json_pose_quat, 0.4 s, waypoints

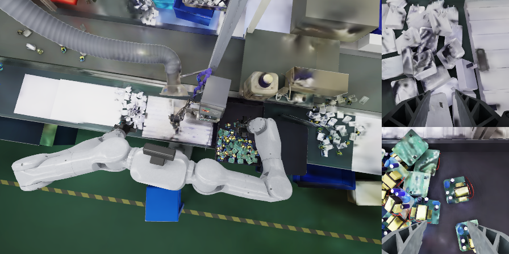R 287 -373 112, -2 33 -94, 100 10 1, 41. L 157 333 96, 57 4 -82, 5 -100 -1, 26. Camera 124 -97 1142, 10 2 -100, 23 -97 0
{"right": {"position": [0.287, -0.373, 0.112], "rotation": [0.120, -0.661, -0.731, -0.117], "gripper": 0.041}, "left": {"position": [0.157, 0.333, 0.096], "rotation": [0.012, -0.954, -0.022, -0.299], "gripper": 0.026}}

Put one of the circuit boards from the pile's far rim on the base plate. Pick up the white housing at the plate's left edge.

{"right": {"position": [0.300, -0.341, 0.096], "rotation": [0.127, -0.585, -0.796, -0.095]}, "left": {"position": [0.148, 0.300, 0.062], "rotation": [0.017, -0.960, -0.052, -0.276]}}
